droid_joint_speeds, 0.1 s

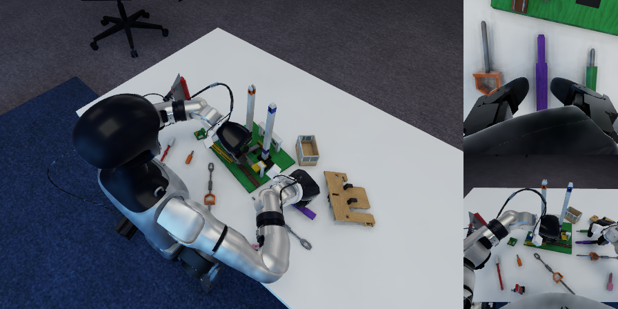R joints -27 -67 40 -24 -8 55 13, 305 -214 39, 0 23 -97, 100 -1 0, 26, tips -13 67 129, -13 101 126, -49 43 59. L joints -58 29 -51 20 45 -48 -9, 292 -10 51, 13 -2 -99, -21 -98 0, 18, tips 6 69 125, 7 95 132, 46 40 57. Camera -106 -358 794, 43 39 -81, 67 -74 0

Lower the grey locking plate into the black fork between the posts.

[0.00, 0.00, 0.00, 0.00, 0.00, 0.00, 0.00, 0.68, 0.000, 0.000, 0.000, 0.000, 0.000, 0.000, 0.000, 0.000, 0.000, -0.10, -0.10, -0.02, 0.28, 0.10, -0.11, 0.16, 1.00, 0.000, 0.000, 0.000, 0.000, 0.000, 0.000, 0.000, 0.000, 0.000]
